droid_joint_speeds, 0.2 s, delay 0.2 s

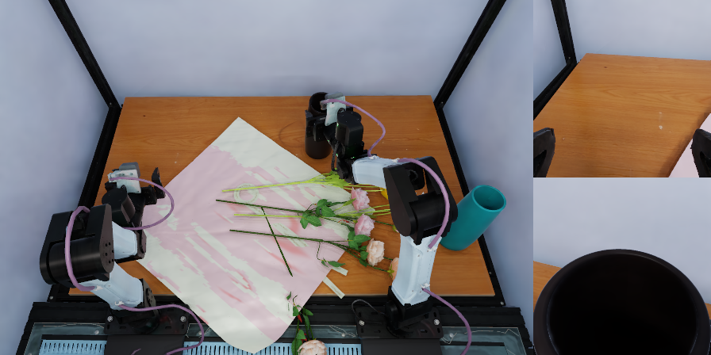R joints 17 113 63 39 2 -2, 541 -139 180, 94 27 -19, 28 -96 3, 82. L joints 12 90 11 67 7 0, 359 367 123, 98 10 -20, 11 -99 2, 88. Camera -173 -5 959, 53 2 -85, 2 -100 -2

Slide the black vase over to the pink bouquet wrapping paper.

[0.00, 0.05, -0.02, 0.09, 0.01, -0.01, 0.23, 0.00, 0.00, 0.00, 0.00, 0.00, 0.00, 0.00]
